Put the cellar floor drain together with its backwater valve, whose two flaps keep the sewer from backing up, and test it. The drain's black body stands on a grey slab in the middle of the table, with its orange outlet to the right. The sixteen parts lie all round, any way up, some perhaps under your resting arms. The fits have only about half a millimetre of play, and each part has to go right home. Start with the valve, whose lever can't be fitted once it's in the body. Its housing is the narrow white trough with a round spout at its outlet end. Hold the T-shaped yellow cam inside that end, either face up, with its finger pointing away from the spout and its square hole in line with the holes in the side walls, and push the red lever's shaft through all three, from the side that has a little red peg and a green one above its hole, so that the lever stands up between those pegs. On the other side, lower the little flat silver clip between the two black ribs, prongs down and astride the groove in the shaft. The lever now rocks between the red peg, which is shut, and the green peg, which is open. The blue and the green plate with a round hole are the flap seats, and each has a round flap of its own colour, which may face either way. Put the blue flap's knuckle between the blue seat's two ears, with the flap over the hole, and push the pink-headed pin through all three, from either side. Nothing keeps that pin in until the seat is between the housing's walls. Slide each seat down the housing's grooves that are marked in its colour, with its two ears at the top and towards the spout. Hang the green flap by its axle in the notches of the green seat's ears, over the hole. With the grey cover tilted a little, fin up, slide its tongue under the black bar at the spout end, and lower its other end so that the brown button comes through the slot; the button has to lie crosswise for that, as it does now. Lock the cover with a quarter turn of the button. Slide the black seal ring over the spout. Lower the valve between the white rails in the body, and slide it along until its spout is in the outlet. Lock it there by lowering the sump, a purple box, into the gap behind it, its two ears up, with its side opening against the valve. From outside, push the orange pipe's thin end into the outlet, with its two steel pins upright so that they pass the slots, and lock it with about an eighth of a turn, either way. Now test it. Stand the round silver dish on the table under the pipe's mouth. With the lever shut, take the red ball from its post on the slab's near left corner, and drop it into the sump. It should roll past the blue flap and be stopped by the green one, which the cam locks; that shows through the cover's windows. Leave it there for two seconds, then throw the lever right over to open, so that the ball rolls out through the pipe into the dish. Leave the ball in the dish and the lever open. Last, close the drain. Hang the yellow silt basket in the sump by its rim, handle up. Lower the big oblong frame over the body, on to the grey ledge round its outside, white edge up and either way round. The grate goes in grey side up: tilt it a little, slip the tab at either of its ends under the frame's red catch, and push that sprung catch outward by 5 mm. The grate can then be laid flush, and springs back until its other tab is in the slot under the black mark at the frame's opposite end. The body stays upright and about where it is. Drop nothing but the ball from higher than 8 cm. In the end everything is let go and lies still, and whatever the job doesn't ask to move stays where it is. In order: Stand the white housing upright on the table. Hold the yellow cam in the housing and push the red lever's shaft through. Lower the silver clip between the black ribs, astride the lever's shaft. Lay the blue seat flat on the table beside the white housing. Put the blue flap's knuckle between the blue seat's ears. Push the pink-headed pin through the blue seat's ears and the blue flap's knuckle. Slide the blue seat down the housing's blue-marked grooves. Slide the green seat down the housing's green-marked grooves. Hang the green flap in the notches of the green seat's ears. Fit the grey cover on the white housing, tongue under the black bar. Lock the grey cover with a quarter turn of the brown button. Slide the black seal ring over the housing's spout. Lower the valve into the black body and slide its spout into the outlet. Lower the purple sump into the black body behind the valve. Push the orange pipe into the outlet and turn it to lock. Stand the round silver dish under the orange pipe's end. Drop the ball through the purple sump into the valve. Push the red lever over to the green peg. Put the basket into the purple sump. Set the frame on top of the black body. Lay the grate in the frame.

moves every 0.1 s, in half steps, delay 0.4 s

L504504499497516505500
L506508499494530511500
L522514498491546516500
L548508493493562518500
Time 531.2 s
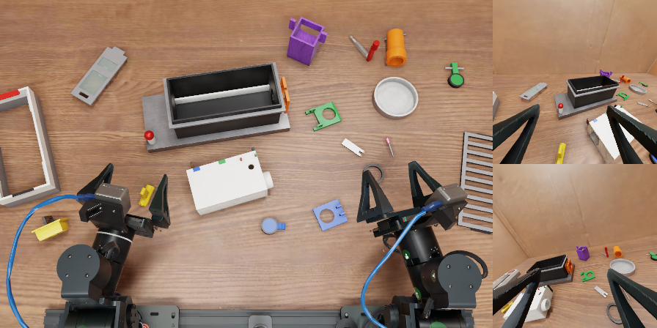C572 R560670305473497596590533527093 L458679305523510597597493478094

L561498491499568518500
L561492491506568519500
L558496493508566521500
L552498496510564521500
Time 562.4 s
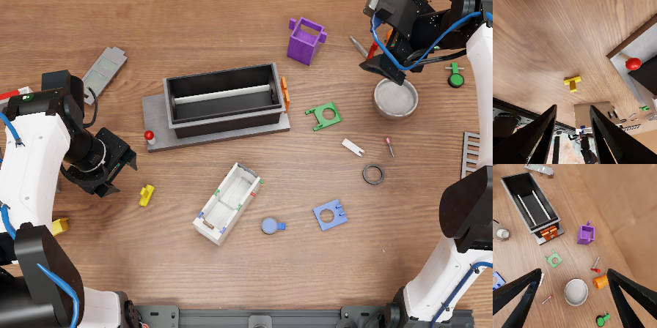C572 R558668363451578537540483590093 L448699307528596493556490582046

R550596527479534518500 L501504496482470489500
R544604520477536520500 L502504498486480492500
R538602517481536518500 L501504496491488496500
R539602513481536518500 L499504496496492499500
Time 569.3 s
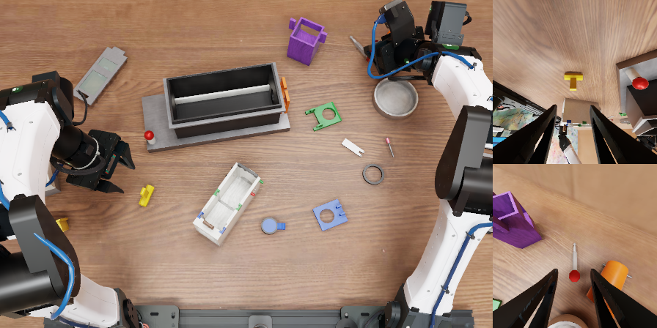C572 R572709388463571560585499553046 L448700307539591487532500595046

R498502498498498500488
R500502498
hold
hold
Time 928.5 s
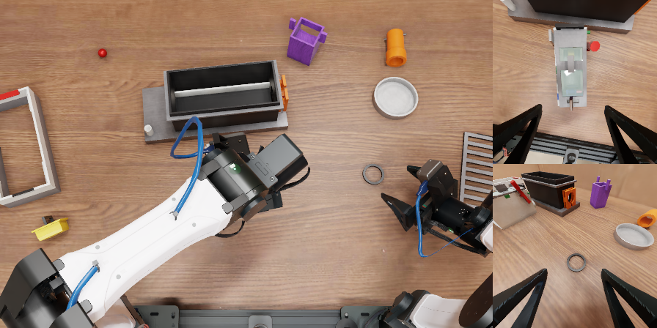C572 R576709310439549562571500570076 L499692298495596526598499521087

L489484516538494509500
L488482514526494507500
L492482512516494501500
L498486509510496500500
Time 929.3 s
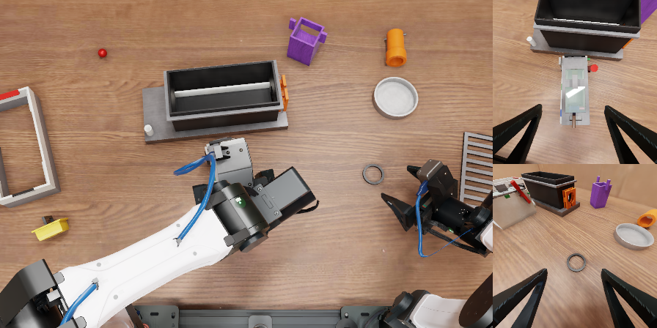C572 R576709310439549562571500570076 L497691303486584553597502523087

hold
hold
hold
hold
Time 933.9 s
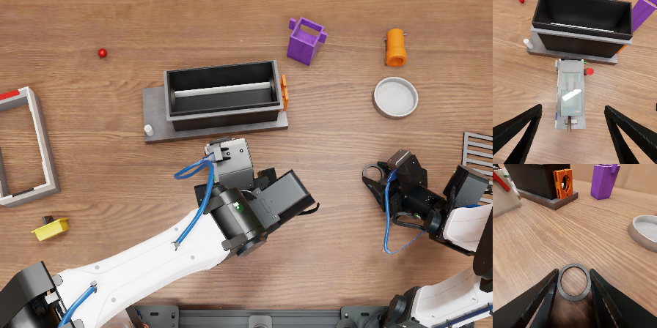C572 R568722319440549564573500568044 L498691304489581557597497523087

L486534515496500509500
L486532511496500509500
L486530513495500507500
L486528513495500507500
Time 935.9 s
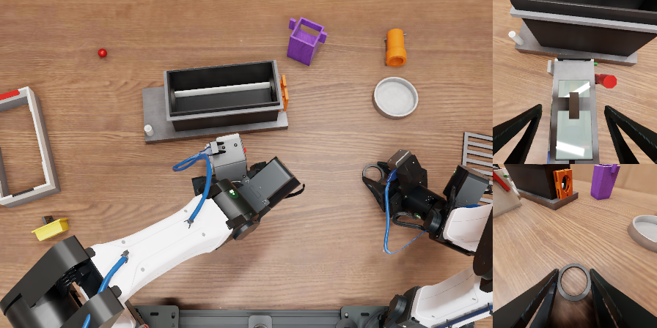C572 R568722319440549564573500568044 L495705311487582556597500524087

L500498500500500500460
L500500500500500500460
L500498502500500500460
hold
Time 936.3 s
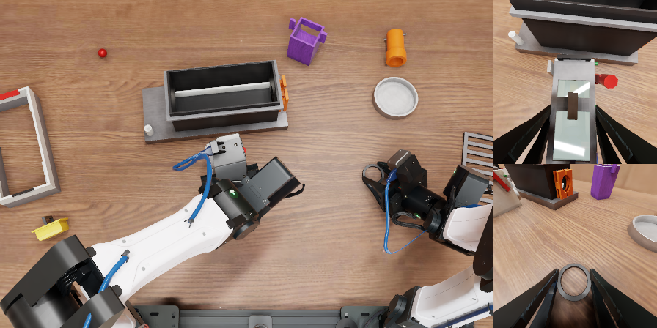C572 R568722319440549564573500568044 L495705311486582555597500523056

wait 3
R505470507506500497490
R509442515511500494490
R511440518513500494490
R504452522500500502490
R493470518480498514490
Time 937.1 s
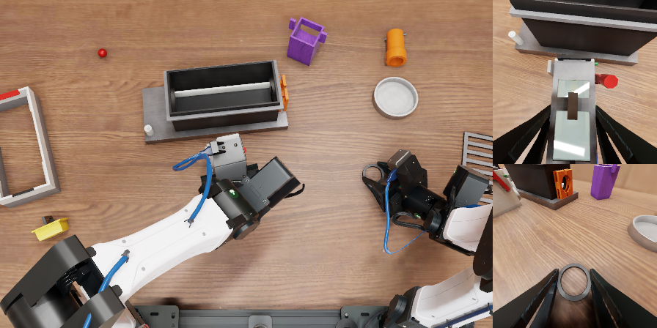C572 R568722319440549564573501568044 L495705311486582555597500523056

R482460524473498519490
R476446535473500521490
R465432543474502523490
R455424545470502524490
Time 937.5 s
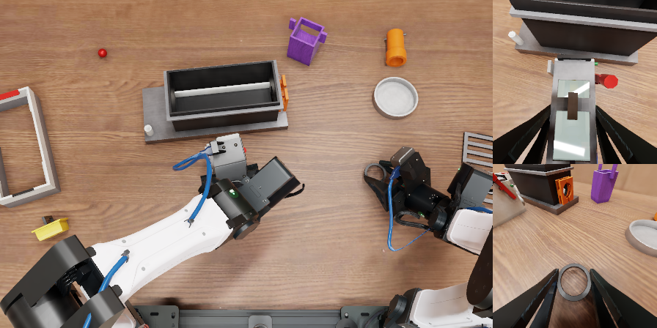C572 R567717318439551561573506568044 L495705311486582555597501523056

R446416549468504526490 L510470508505500493490
R441410554468506526490 L521442516510500488490
R440410552468506526490 L521436514512510490490
R442410547468506524490 L523432514517522491490
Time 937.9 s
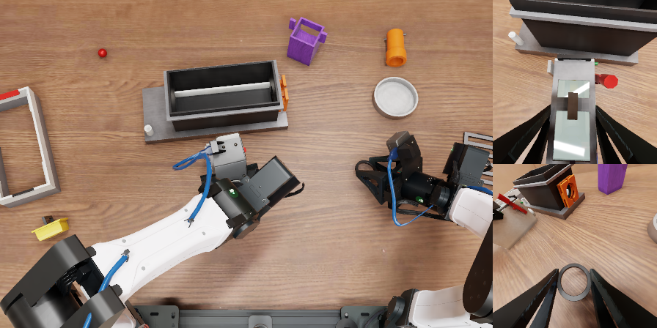C572 R561713320431555548570531565044 L495705311486582555597501523056

R453422541475506521490 L518436511519526492490
R447420542474506523490 L524422510521532494490
R437414542467504529490 L525418504520538498490
R429408546463502531490 L533406500520544500490
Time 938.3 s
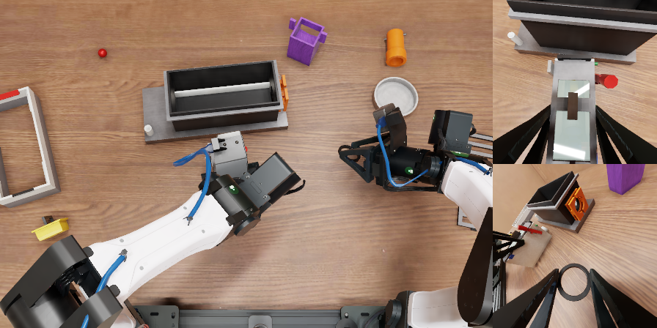C572 R550703325425555536565552556044 L495703311488583554598501521056

R427408546461504532490 L543390502520548498490
R432414541459504532490 L550374507524550496490
R436416538457504534490 L561360509525552491490
R445426532457502534490 L556362508527552491490
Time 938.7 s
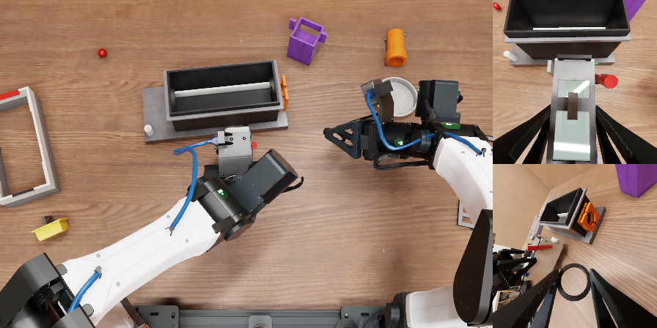C572 R541693331420553528560566545044 L498696311498581558600499505056

R450430527457502534490 L552370505525552491490
R465444519463500529490 L539394501523546490490
R476454511468500526490 L530412499521542490490
R483462509474498525490 L523422502520536488490
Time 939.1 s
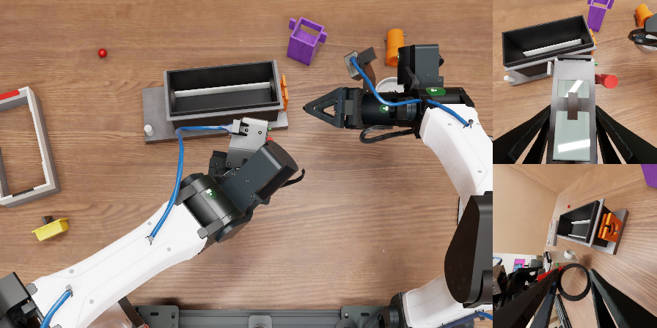C572 R532684337414548519552580530044 L503686312509579560599501484056

R485464509482498522490 L521426504520528486490
R489468508491498516490 L519430503519520484490
R493468507498498511490 L516436499518512485490
R493470507501498508490 L514440499515508483490
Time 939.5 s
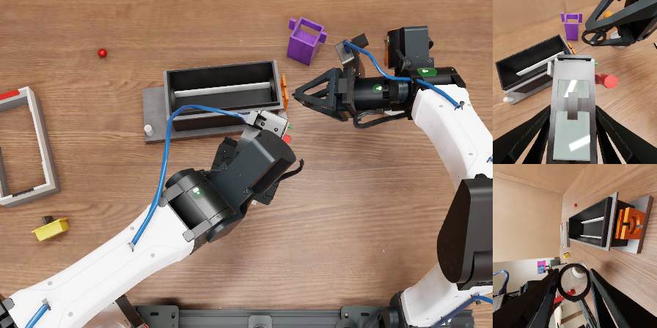C572 R526678339409540512541591511044 L508677312522577560592503461056

R494472509503498508490 L512442500513504483490
R495476507505496507490 L510444500513502483490
R495476507505496505490 L508450501512502486490
R495480505505498505490 L506466501508500490490
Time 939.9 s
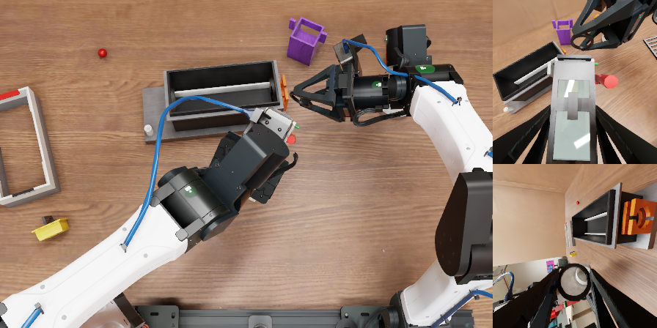C572 R525677340407535509535594501044 L509675312529576559587504451056

R496488503505498503490 L506482501
R498496500 L506492501
L505492503
L505494503
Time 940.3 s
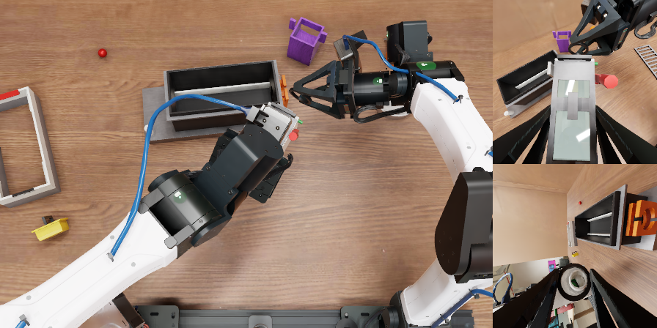C572 R525675340406533508533594501044 L510670312533571561587502451056

L502496502
hold
hold
hold
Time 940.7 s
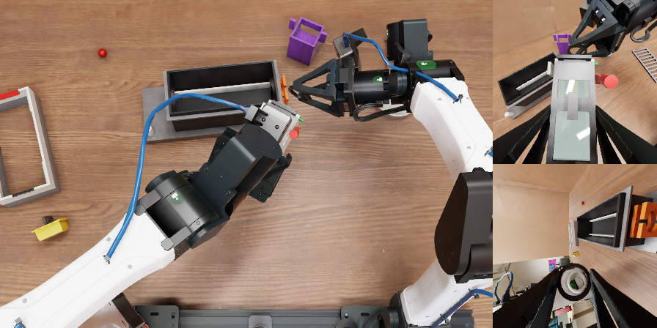C572 R524674341405532508532595502044 L510668313535570563587501450056

R495502495
R492504489500498500490
R492506489
R493508485
R493510483
R492512479496500499490
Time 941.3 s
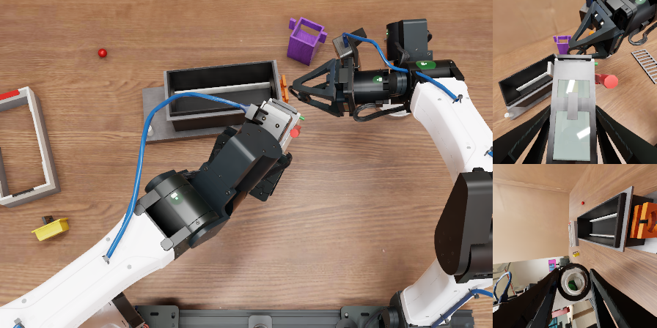C572 R524674341405532508532595503044 L510668313535569563587501451056

R491510475
R491506475498498498490
R493504475
R498500480
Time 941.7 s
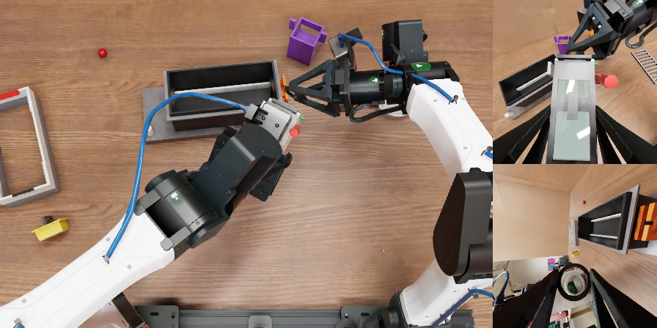C572 R522674340405531507532595505044 L510668313535569563587501451056

R501498482
R503496485
R503496485
R503496485
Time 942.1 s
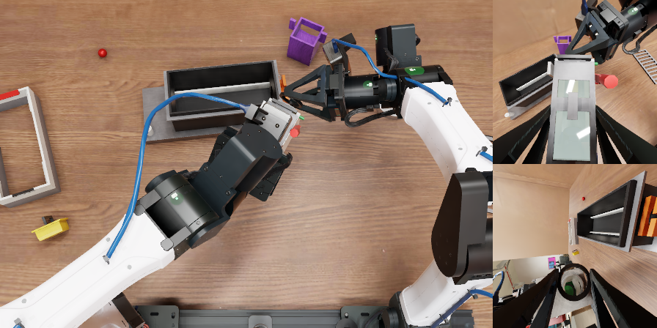C572 R520676338405531505532595504044 L510668313535569563587501451056

R503496485
R502496489
R501500496
R502504500
R500504500
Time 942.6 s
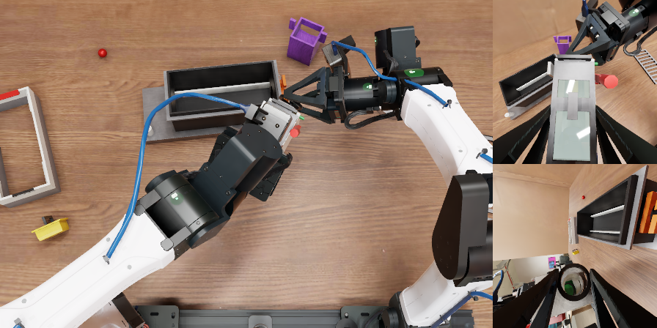C572 R520676337405531505532595504044 L510668313535569563587501451056

hold
hold
hold
hold
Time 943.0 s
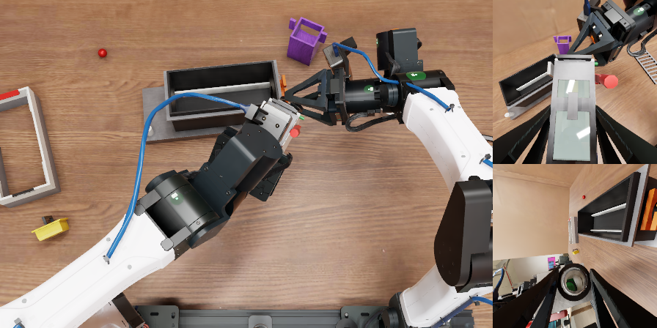C572 R520675336405532505532595505044 L510668313535569563587501451056

R497502494
R494504491500496500490
R494502491
R497500494
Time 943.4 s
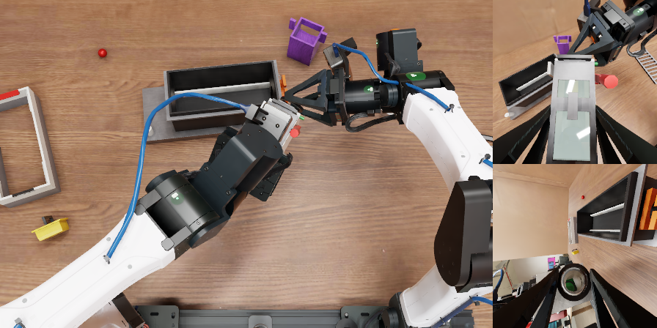C572 R521676336405532506532595504044 L510668313535570563587501451056

hold
hold
R497500496
R495500493
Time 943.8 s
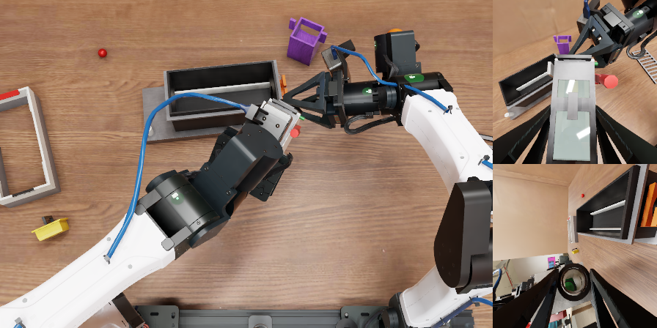C572 R520676335405532505532595503044 L510668313535570563587501451056

R495500493
R497500494
hold
hold
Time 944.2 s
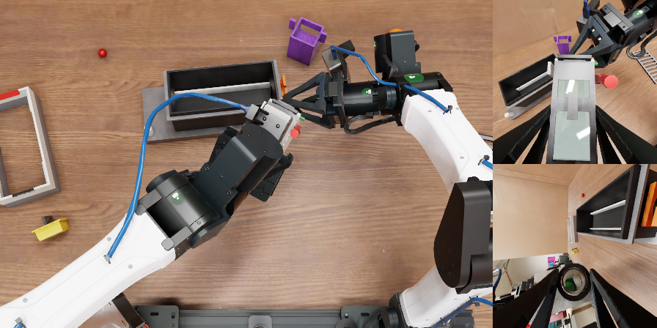C572 R520676335405532504532595504044 L511668313535570563587501451056

hold
R499500496
R497500492
R494502491
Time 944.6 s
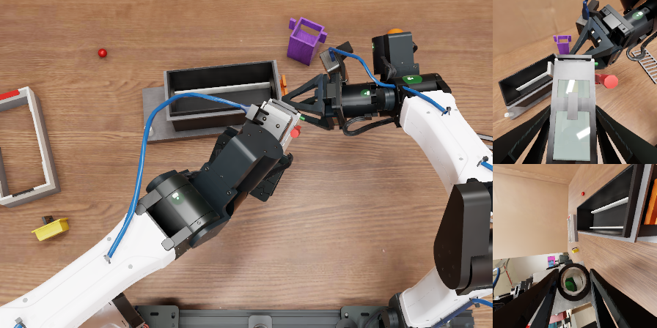C572 R519676334405532504532595504044 L511668313535570563587501451056

R494502489
R494504489
R494504489
R497502492
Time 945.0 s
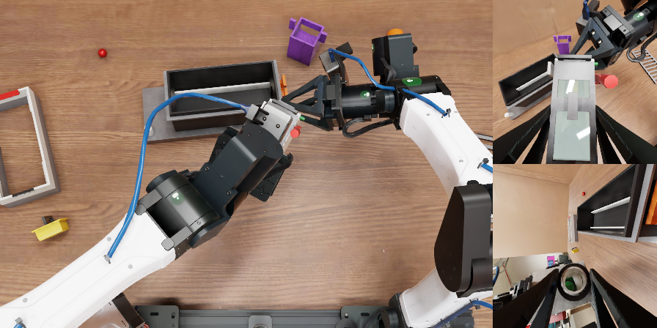C572 R519676334405532504532595505044 L511668313535570563587501451056

R497502494
R497502494
R497502494
R497502494
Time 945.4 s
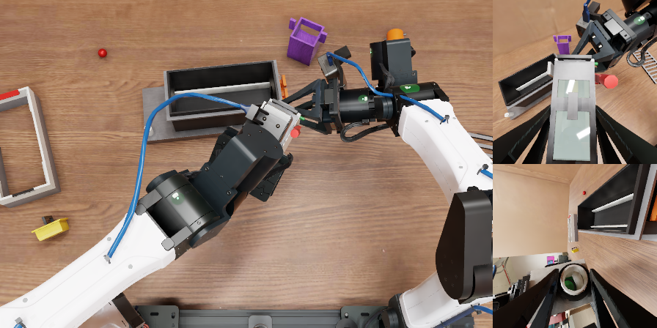C572 R518676332405532505532594506044 L511668313535570563587501451056

R497502494
R497502494
R497502494
R497502494
R497502496
R497500496
R497500496
R497500496
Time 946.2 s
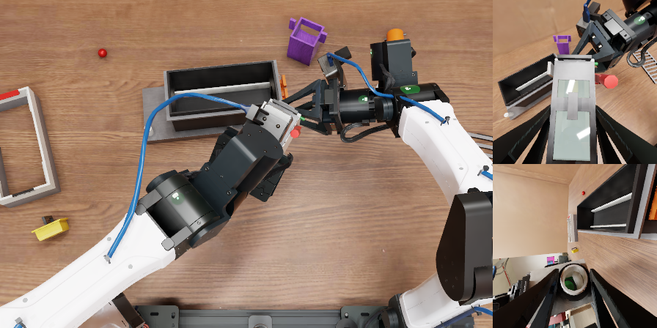C572 R518677332406532505533594505044 L511668313535570563587501451056

R500500500
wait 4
R498498502502500502517
R498498502502500502517
R500498500500500500515
hold
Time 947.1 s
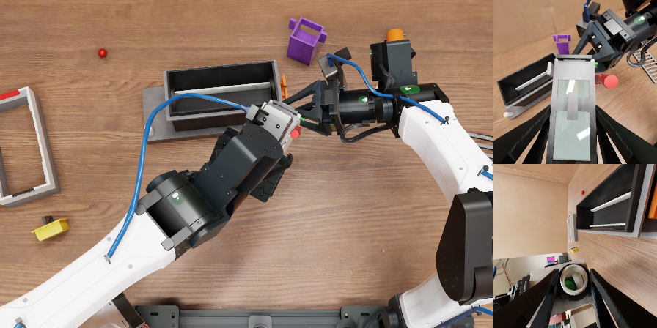C572 R518677332406533505533594504044 L511668312535570562587501451056

hold
R498496500
hold
hold
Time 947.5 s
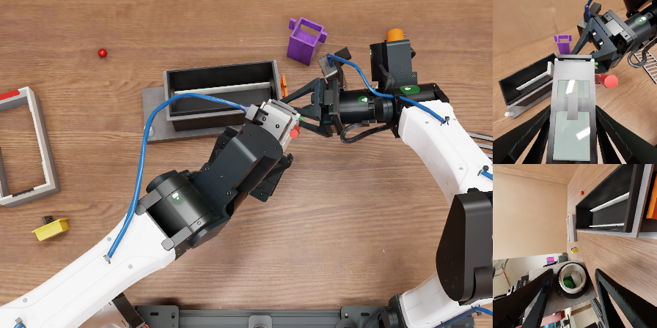C572 R518677332406533505533594504059 L510668313534570563587501451056

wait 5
R507492507502502502500
R515488514504504501500
R525484516504504501500
R533480516507504503500
R546480520508504501500
R557482524510506498500
R560496552515506495500 L484496521501512506490
R560516583519508492500 L469492542502526512490
R557530587518510489500 L471490544502530512490
R545540589516512485500 L483486542502538512490
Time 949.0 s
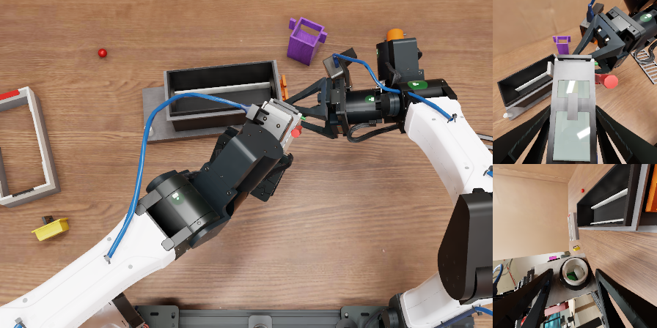C572 R521675331405532503532595501060 L511668313535569563587500451056

R534538595515514483500 L492488536498546511490
R530540596513514483500 L496494531498546511490
R518546596507516480500 L494498532498548511490
R504550599505518481500 L498498531498550511490
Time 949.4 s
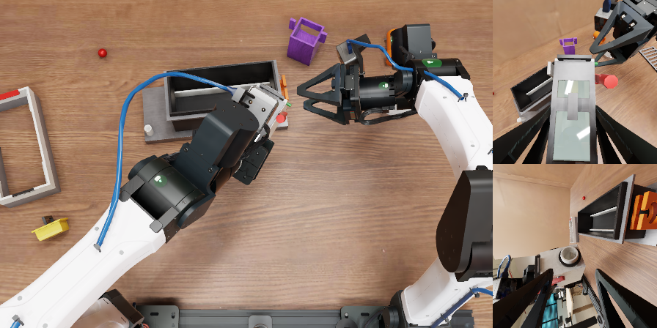C572 R526674338405530505531595504060 L504666320535569563584506447056

R499548594503518481500 L499498529497548507490
R503542562497516482500 L498500533499552506490
R516536544495514485500 L497504537499558508490
R525526536497514486500 L496512543499562508490
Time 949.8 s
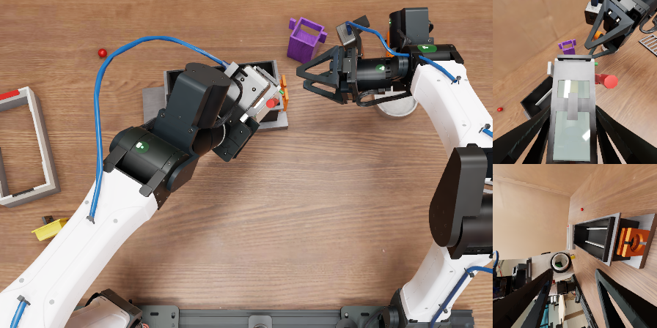C572 R526677350406532510533594513060 L500665328539572557574512434056

R525524536500514488500 L498518545499566508490
R527526534498512488500 L505520538501564506490
R526526532500512488500 L510518531503560504490
R523524526500510490500 L514512520502554500490
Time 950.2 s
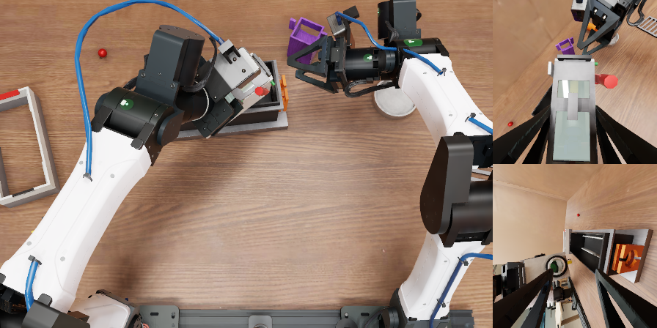C572 R523679355407534511536593512060 L496666335543575550562516423056

R519516517501508492500 L514512512499544496490
R515508514501506496500 L515512505499536492490
R512502510 L516514499496528491490
R505500505 L515514495492524491490
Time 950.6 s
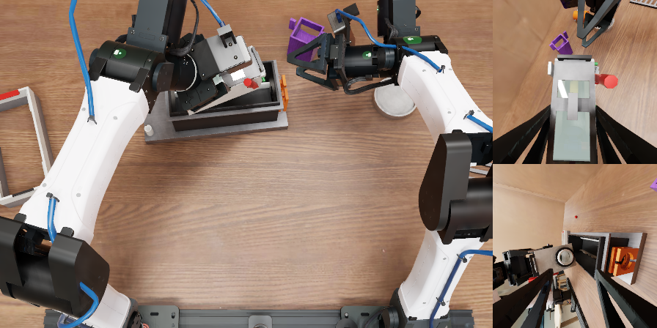C572 R524680357408536512538592512060 L492670345546580539539521410056

L515512495492520489490
L514512497492520489490
L513512496492518489490
L513510494492516489490
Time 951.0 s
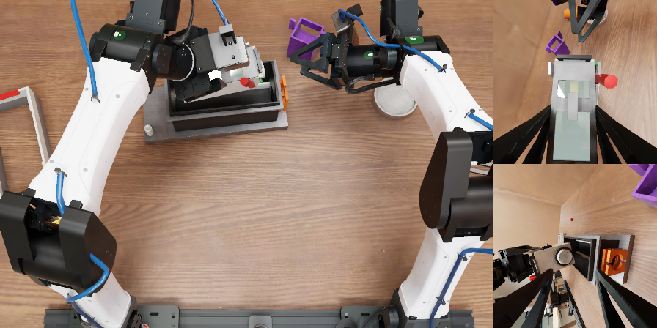C572 R526683359410540516541590510060 L491673349548581533523525406056

L516506489490514488490
L516502487489510486490
L518500487489508486490
L516500485489508486490
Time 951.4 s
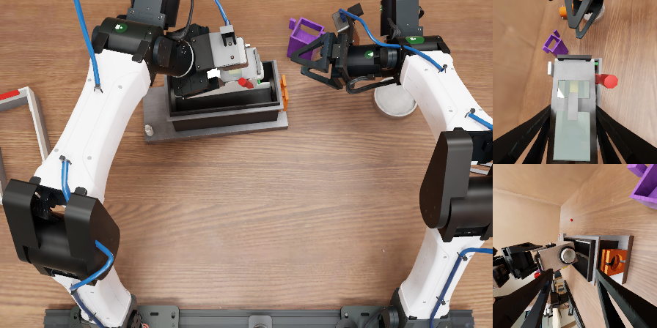C572 R526683360410540516541590510060 L491675351548582531517526405056

L516500485489508486490
L516500485489508486490
L516500489491506485490
L517498491494506489490
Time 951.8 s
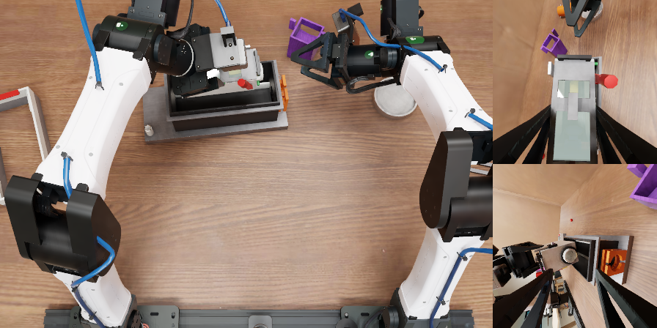C572 R526683360410540516541590510060 L491676351548582530515527405056

L513496492496504491490
L509496494497502494490
L504498497
hold
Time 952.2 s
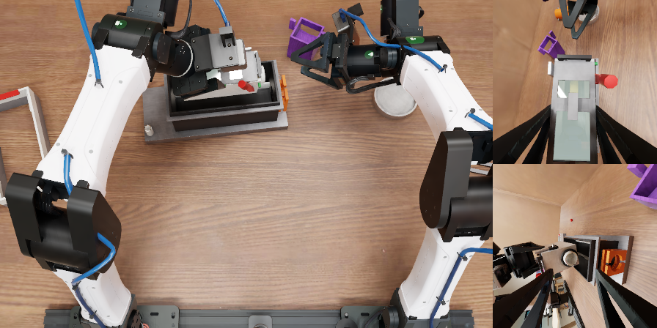C572 R526683360410540516541590510060 L492676350552581527514523404056

hold
hold
hold
L499518504494500499490
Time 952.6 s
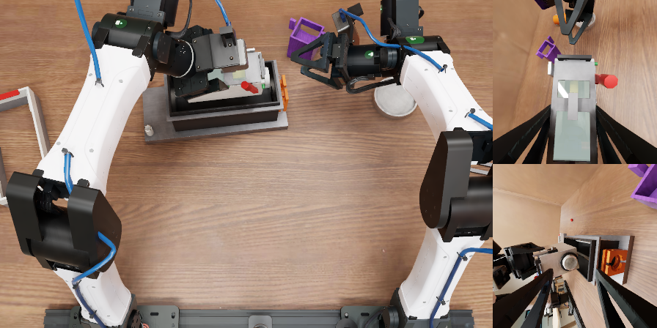C572 R526683359409539516541591511060 L493675349555580525513521403056

L498536509487500498490
L498552513484500499490
L498558513481500497490
L500550510483502497490
L502538510485502497490
L503526508489502496490
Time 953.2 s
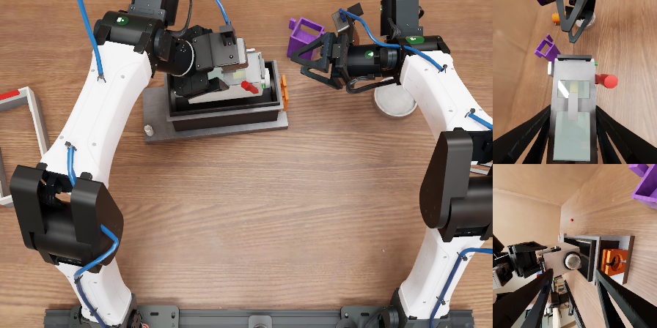C572 R526683359409539516541591511060 L493677350555580523513519403056

L503514504495502497490
L502512502495502497490
L502512500495502497490
L502516502493502497490
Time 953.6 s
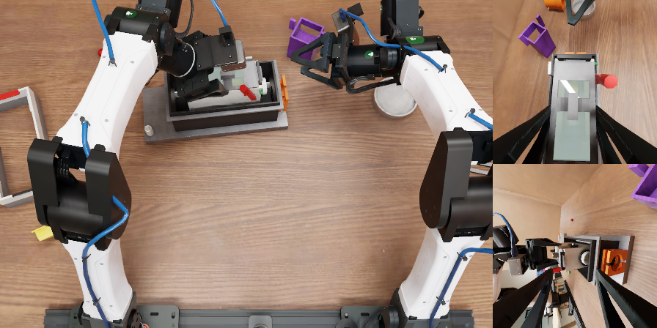C572 R526683359409539516541591511060 L492688352555582513514507401056

L502520500491502498490
L502520502491502498490
L502518500493502497490
L502512500
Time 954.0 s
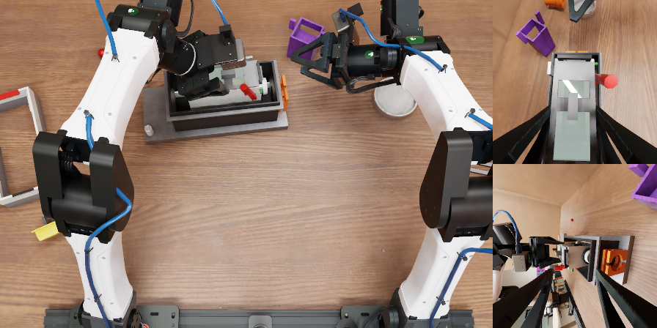C572 R526683359409539516541591511060 L493690354556582512514504401056

L501506496
L501502496
L501500496
L501500496
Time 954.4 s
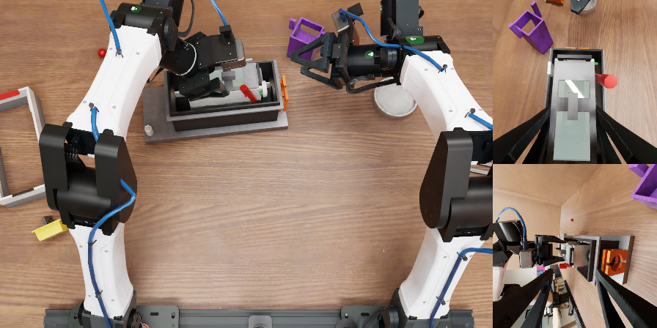C572 R526683359409539516541591511060 L493693354556582508514501401056

L501500496
L501500496
hold
hold
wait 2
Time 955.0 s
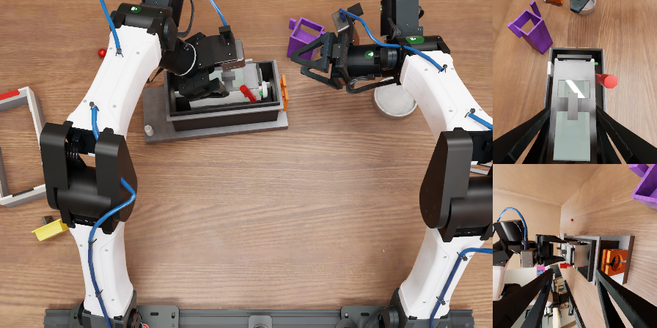C572 R526683359409539516541591511060 L493693354556582508514500401056

L504502497
L505504495498504500490
L505504495
L506504497
L505500503
L505498503
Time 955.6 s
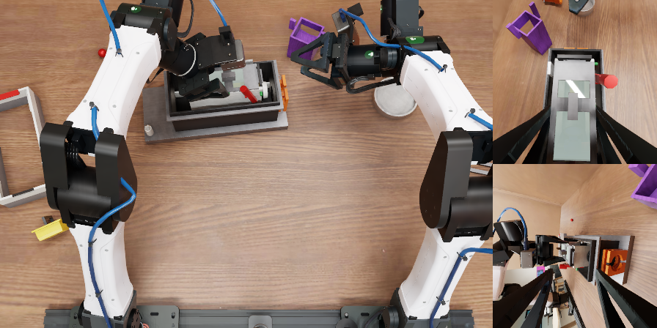C572 R526683359409539516541591511060 L493693354557582507513500401056

L505500503
L504500501
L504502501
L504500501
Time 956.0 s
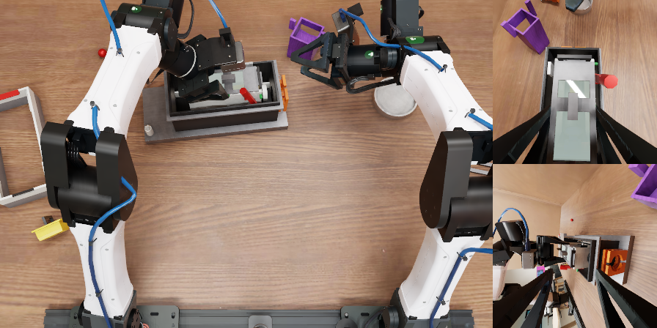C572 R526683359409539516541591511060 L493694353557582506512499401056

hold
hold
hold
hold
L500500502502498500490
